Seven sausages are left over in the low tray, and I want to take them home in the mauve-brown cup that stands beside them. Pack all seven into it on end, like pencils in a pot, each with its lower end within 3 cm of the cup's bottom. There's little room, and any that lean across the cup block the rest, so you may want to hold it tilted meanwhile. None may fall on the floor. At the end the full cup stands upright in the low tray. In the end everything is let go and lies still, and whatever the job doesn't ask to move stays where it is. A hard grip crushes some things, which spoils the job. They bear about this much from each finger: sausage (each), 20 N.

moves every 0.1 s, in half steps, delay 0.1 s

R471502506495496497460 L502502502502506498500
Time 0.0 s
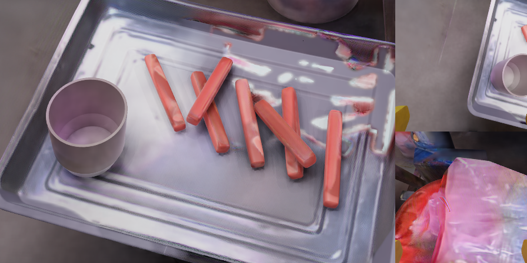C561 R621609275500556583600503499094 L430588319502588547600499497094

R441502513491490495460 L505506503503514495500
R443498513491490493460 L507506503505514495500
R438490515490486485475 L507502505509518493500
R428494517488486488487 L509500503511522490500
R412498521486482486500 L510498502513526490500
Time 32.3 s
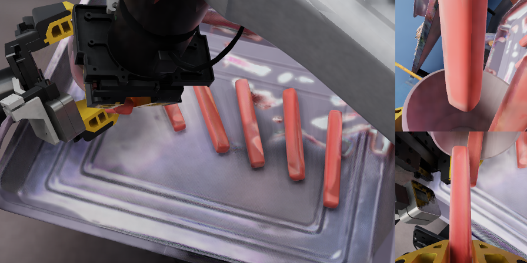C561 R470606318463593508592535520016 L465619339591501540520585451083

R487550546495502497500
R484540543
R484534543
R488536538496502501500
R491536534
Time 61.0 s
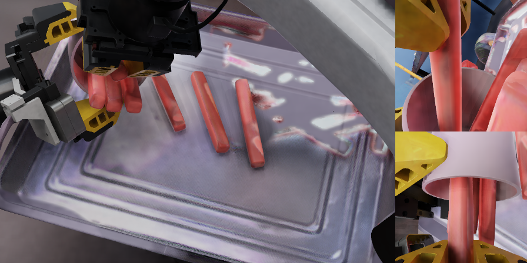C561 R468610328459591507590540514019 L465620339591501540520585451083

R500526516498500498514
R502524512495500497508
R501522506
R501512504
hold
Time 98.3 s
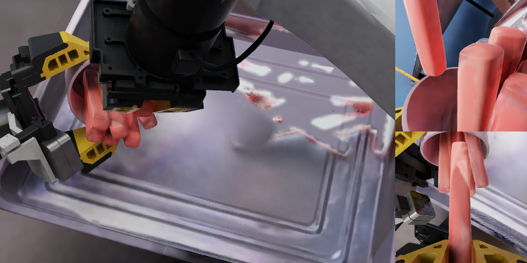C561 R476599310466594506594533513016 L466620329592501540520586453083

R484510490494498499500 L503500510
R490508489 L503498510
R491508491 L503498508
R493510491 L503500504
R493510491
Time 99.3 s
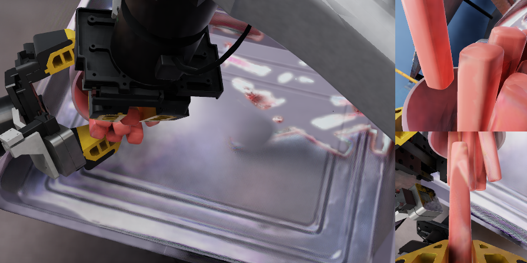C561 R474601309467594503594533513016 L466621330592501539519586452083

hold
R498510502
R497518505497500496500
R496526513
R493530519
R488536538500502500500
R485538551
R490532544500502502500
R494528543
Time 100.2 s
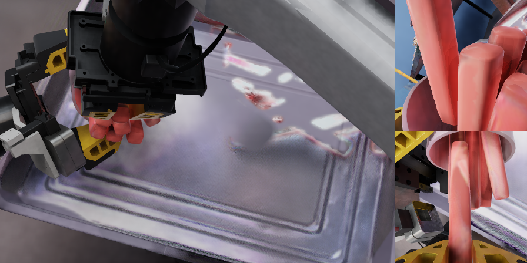C561 R471607314468595502594532511016 L466621331592501539519586452083

R492520540503500506500
R492520540505498505500
R495518537
R499516531
R498514529
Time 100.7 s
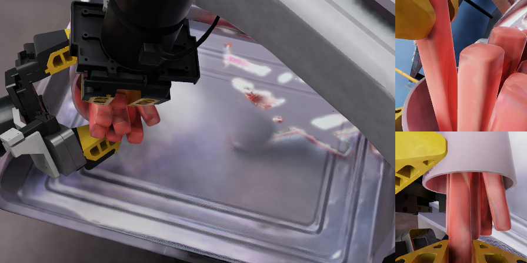C561 R469610319465594503593534512016 L466621331592501539520585452083

R496514529504500501500
R496514529
R499512531504502501500
R500510526
R502508524
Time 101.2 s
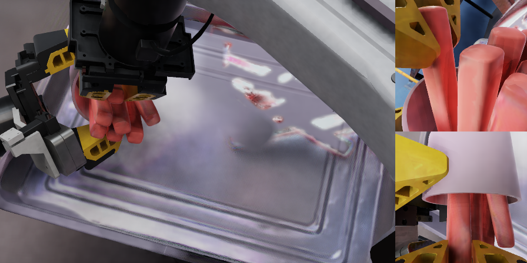C561 R468612322464593504593535512016 L466621331592501539520585452083

R503506520
R505504519
R505504518
R505504518502500502515
R504504516502500502515
R503500510502500502509
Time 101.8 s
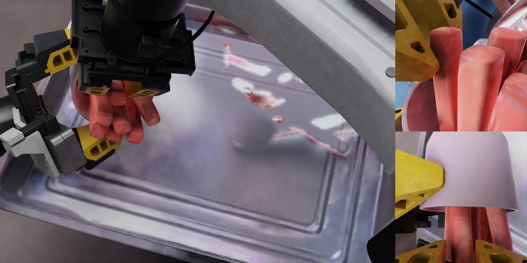C561 R468613324464593505593535511030 L466621331592501539520585452083

hold
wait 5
R499500496
R499500496
R501500496
hold
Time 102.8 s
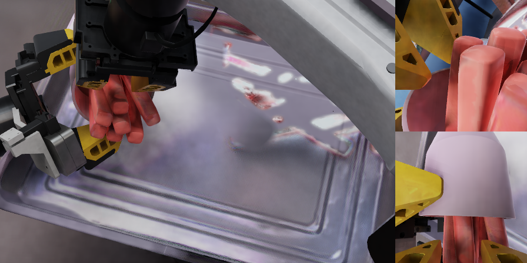C561 R468613325464593505593535512030 L466621331592501539520585452083

hold
R500494498
R500494498
R500494500
R500494500
R500494500
R516470496504498499500 L502500502496500499490
R531444493506498499500 L506500501491500497490
R526444496508496501500 L506500501493500497490
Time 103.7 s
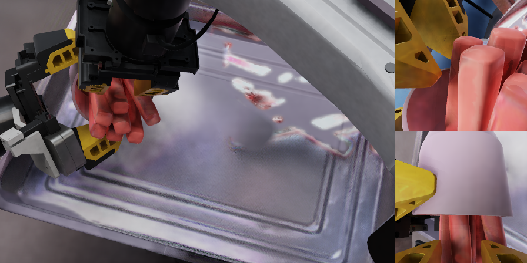C561 R470613323467594502594533511030 L467621331592501539519585452083

R535442501521492503500 L516502502479498493490
R549454493526488498500 L525504504464494487490
R563468487529486494500 L533506505455492484490
R565482488531484489500 L533508507449490483490
R567496490530484487500 L531514507445488482490
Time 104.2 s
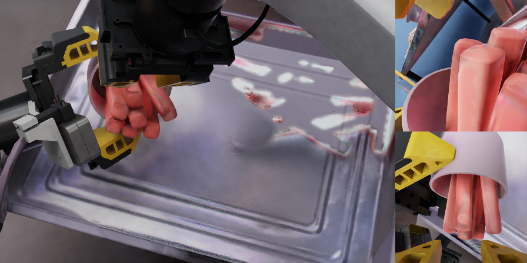C561 R479604319463592514591533524030 L473620331592503539525573436083

R567502490530484485500 L531512507444488480490
R567502490532484485500 L531514505442488480490
R565498490532484485500 L531516503440488479490
R567498490532484483500 L531516503440488481490
R568500492530484483500 L531516503440488481490
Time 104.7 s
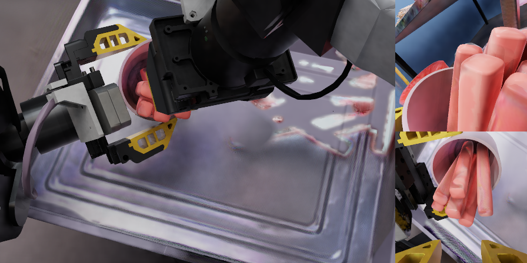C561 R491604315465590527589523538030 L481622332590507542535546418083

R566502492530484483500 L531514503442488480490
R566502492532484483500 L531510505444488480490
R565504490532484483500 L531510505442490480490
R563502490530484483500 L529508508446490480490
R546504497520488485500 L520500509461492484490
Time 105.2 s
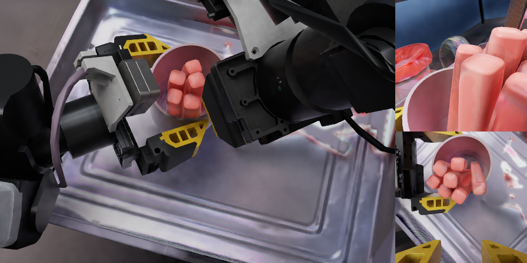C561 R502603312466585541586510551030 L488625331589512544542514410083

R533504501514492488500 L514506510472492488490
R523508505510494488500 L510518511478494491490
R521510503509496491500 L509526509481496493490
R519506505507498493500 L507534507481498495490
R519504505507500493500 L507538503481498495490
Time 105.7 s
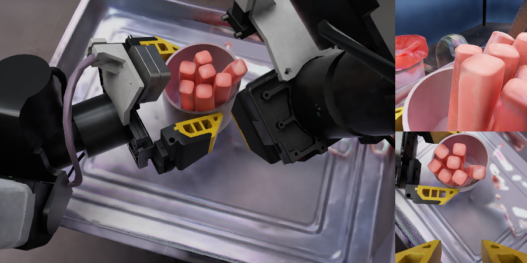C561 R505603311466583544584505555030 L490626333588512545545504411083

R517504506505500493500 L506534501483498494490
R515506504505500493500 L506538499483500496490
R515506504505500493500 L506542497481500497490
R515506504505500493500 L504538497482500499490
R513504506503500493500 L503532495484500498490
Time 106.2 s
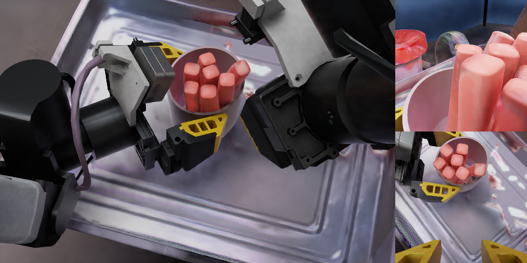C561 R507603310466582546583503556030 L491628333588512546546501411083

R509504507503502493500 L501526496488500498490
R507506507501502496500 L501526494488500498490
R507506507 L501526494488500500490
R507506507 L501526494488500500490
R507506505 L499524494490500500490
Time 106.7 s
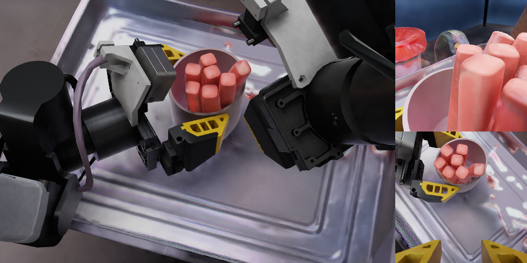C561 R507603311467582546583502556030 L491629333588512546546499411083

R505504505 L499520494492500499490
R503504504 L499512494
L499510494
L499510494
L499510494
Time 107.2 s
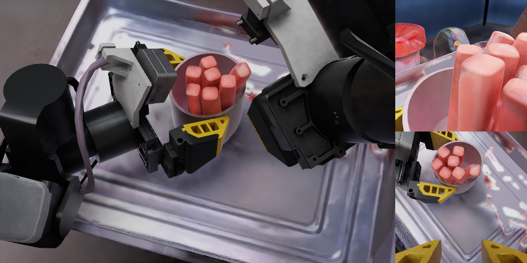C561 R508603311468582547583500556030 L491630333588512546547497412083

L499510494
L499510494
L499510494
L499510496
L499510496
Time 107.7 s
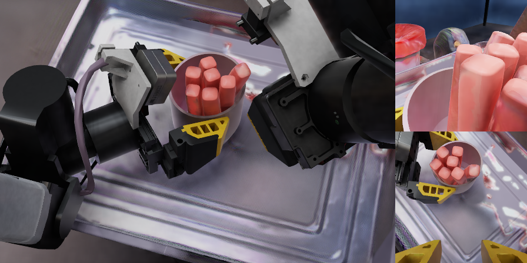C561 R508603311468583547583500556030 L491630333588512546547497412083

L499508496
L499508496
L499508496
L499508496
L499508496
L499508496
L501506496
L501506496
L499506496
L499506496
L501506496
L501506496498502500514
L499506496498502500511
L500504498498502500508
L503480510508500499500
L503476510510500499500
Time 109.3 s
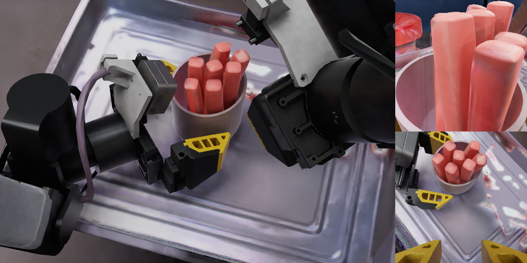C561 R508603311468583547583500556030 L491634331588515545546492412093

L501476510510500499500
L478466499510500499500
L452456487510500499500
L436448475512500500500
L446460476512498500500
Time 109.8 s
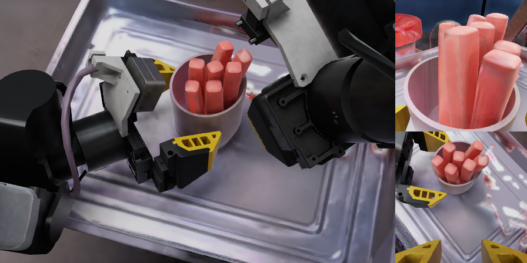C561 R508603311468583547583500556030 L484629329589514544546492411093

L441442472512498502500
L430422468509498503500
L444424478517498504500
L474442492525500502500
L493472505519500503500
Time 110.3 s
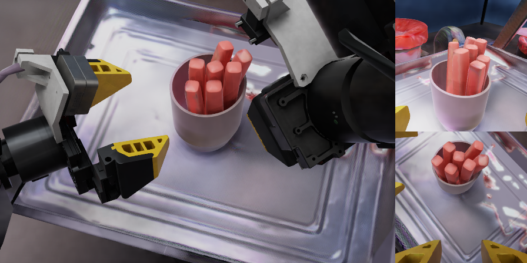C561 R508603311468583547583500556030 L476620323589514544545491411093

L492484511513496504500
L490486514513494504500
L490486514513494504500
L492486513510494502500
L494488511507496503500
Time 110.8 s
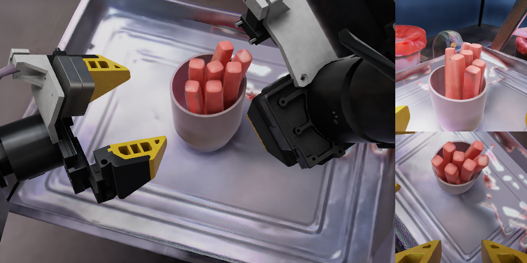C561 R508603311468583547583500556030 L475619323589513544545494411093

L495492509504496501500
L495494507
L497500505
hold
hold
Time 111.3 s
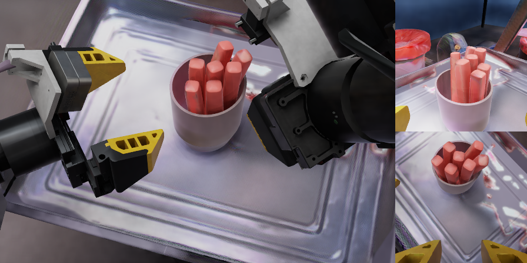C561 R508603311468583547583500556030 L474618325588512546546496411093

hold
hold
hold
hold
hold
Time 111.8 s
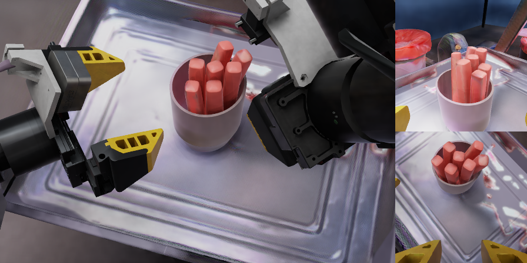C561 R508603311468583547583500556030 L474618325588512546546497411093

hold
hold
hold
hold
hold
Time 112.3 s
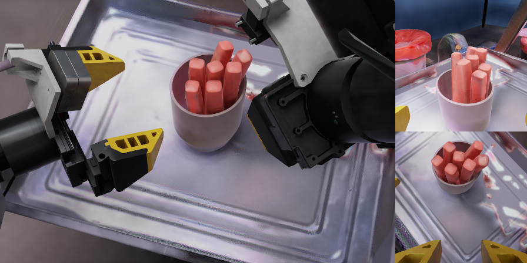C561 R508603311468583547583500556030 L474618325588512546546497411093

hold
hold
hold
hold
hold
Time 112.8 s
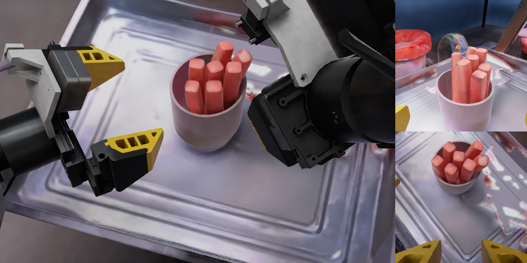C561 R508603311468583547583500556030 L474618325588512546546497411093

done
